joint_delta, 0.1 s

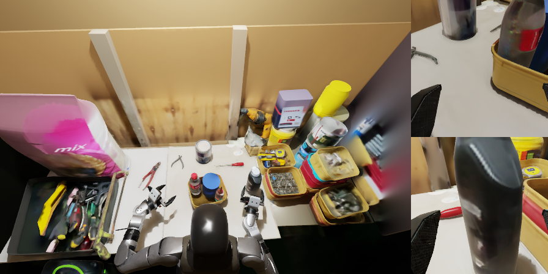R joints 13 -30 7 -36 27 7 -35, 286 -231 159, 96 -26 -1, -26 -96 1, 81. L joints 13 69 8 -9 -58 1 -40, 278 205 145, 70 -65 -28, -67 -74 2, 82. Camera -86 24 1065, 62 0 -78, 1 -100 1

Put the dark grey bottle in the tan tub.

R498505510498493499498501 L542498541501487488504501
